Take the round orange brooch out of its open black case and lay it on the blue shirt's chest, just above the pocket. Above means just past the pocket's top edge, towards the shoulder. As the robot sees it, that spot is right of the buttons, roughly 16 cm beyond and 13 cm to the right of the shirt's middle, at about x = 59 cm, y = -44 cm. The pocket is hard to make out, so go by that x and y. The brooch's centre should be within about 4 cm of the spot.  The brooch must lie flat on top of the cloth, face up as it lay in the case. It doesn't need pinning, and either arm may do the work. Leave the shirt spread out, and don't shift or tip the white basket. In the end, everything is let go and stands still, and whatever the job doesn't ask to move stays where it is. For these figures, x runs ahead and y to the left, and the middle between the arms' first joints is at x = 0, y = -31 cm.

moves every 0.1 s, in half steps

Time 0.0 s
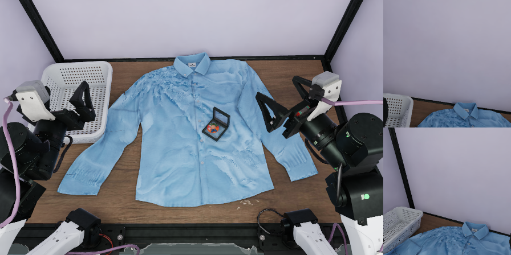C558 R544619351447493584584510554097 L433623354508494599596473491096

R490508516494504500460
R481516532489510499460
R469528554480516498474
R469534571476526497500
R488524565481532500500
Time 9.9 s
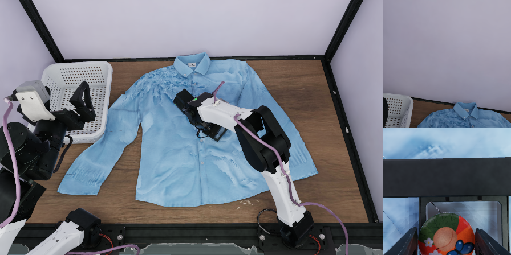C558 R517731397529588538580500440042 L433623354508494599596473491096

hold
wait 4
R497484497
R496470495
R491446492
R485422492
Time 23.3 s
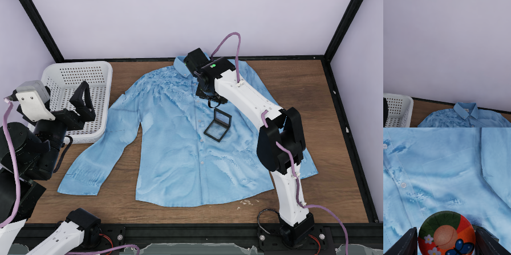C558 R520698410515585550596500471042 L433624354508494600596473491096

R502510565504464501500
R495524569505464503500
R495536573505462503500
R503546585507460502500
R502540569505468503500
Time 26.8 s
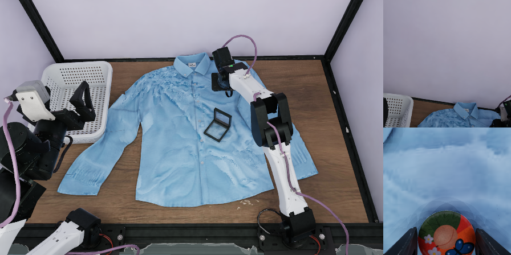C558 R528731447496583555600500506042 L433624354508494600596473491096

hold
hold
hold
R501500497500502500520
R501500497500502500520
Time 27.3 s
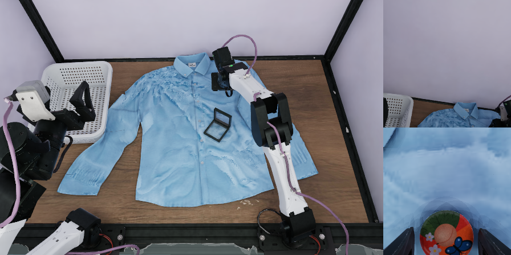C558 R528731448496583555600501506054 L433624354508494600596473491096

R501500497500502500514
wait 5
R502484493
R503468489
R502438474
R501406460
R503382440
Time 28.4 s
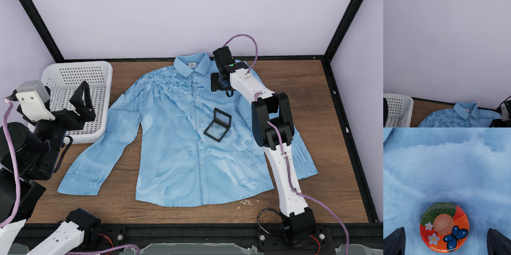C558 R528728445496584554600500506061 L433624354508494600596473491096

R500364430
R502384428
R498412429
R493450441
R492474450494500496500
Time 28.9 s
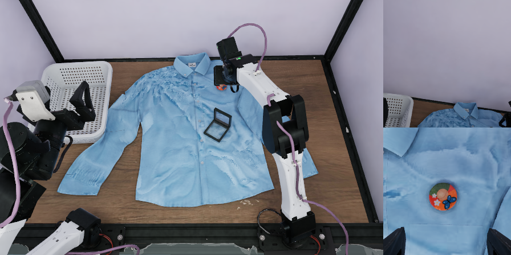C558 R529710437496582557600502505061 L433624354508494600596473491096

R493484465495500497500
R497486472
R497478478
R496474480
R494472483
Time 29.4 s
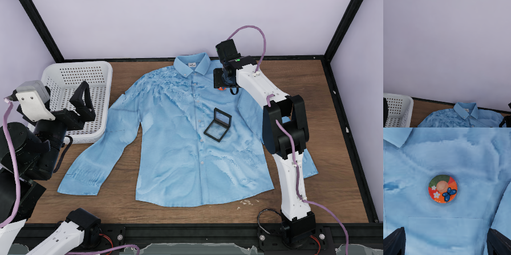C558 R529712435496583556600501505061 L433624354508494600596473491096

R494472483
R495476485
R494486489
R498498492
R501508496
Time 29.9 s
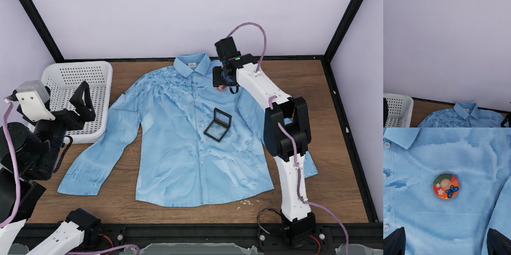C558 R528707433496583556600501505061 L433624354508494600596473491096

R504510499
R503508501
R501506502
R501504502
R501504502
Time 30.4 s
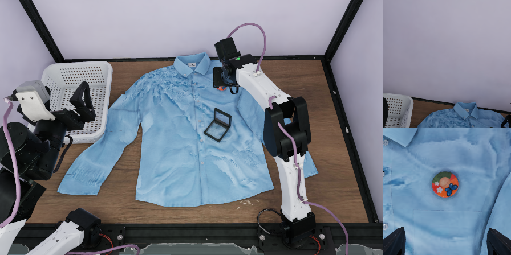C558 R529708432497583556600501505061 L433624354508494600596473491096

R501504502
R501504502
R501504502
R501504502
R501504502
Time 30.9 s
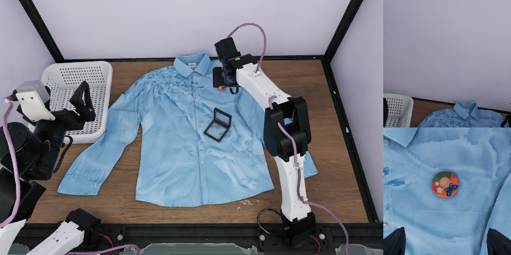C558 R529708432497583556600501505061 L433624354508494600596473491096

R501504502
R501504502
R501504502
R501504502
R501504502
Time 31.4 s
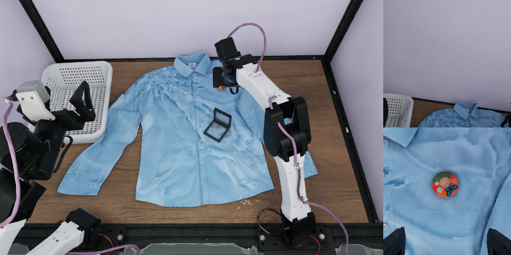C558 R529708432497583556600501505061 L433624354508494600596473491096

R501504502
R501504502
R501504502
done
